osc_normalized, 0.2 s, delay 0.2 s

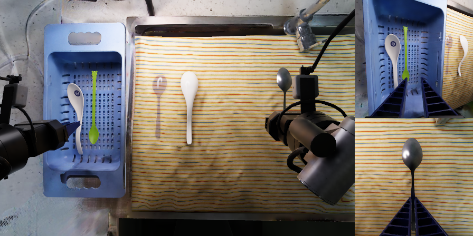R 329 -193 50, 32 7 -94, 0 -100 -7, 8. L 313 271 91, 33 -38 -86, 3 -91 42, 27. Camera 296 2 870, 4 5 -100, 0 -100 -5

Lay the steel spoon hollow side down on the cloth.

[-0.003, 0.006, -0.076, 0.001, -0.006, 0.006, 1.00, -0.006, 0.019, -0.067, 0.183, 0.025, -0.003, 0.48]
